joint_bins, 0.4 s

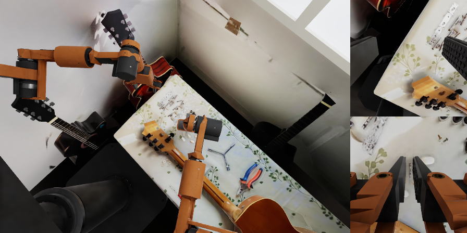R joints 140 -100 -133 -35 27 73 -5, 482 -50 30, 11 8 -99, 59 -80 0, 9. L joints -113 -92 141 -82 -17 98 -85, 464 181 122, 0 0 -100, 56 -83 0, 72. Camera 318 -137 979, 17 17 -97, 70 -71 0

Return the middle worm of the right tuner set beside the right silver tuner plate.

128 128 128 131 129 125 127 31 128 128 128 128 128 128 128 255
